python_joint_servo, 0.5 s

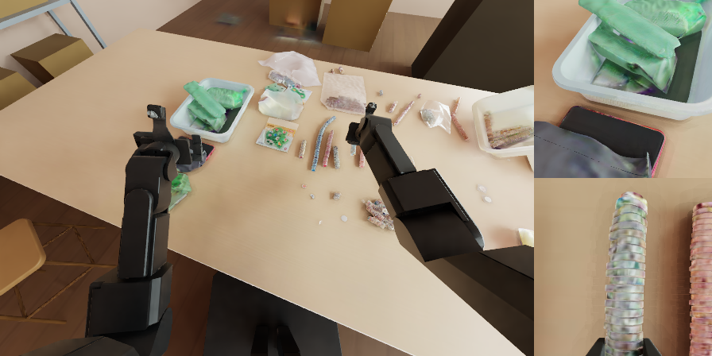R joints -31 17 17 -63 -23 -24 61, 686 -317 43, 47 -14 -87, -30 -95 -1, 18. L joints 1 -10 2 114 3 1 -51, 561 265 196, 91 8 -41, 4 -99 -12, 99. Torso joints 60. Base. Camera 218 25 562, 50 0 -86, -1 -100 0
right.servo_j([-0.549, 0.298, 0.299, -1.096, -0.407, -0.420, 1.062])
right.gripper.move(0.018)
left.servo_j([0.025, -0.172, 0.037, 1.998, 0.046, 0.016, -0.886])
left.gripper.move(0.099)
torso.move(0.060)
base.move(0.000, 0.000, 0.000)

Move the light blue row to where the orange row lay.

right.servo_j([-0.560, 0.288, 0.301, -1.074, -0.407, -0.416, 1.049])
right.gripper.move(0.004)
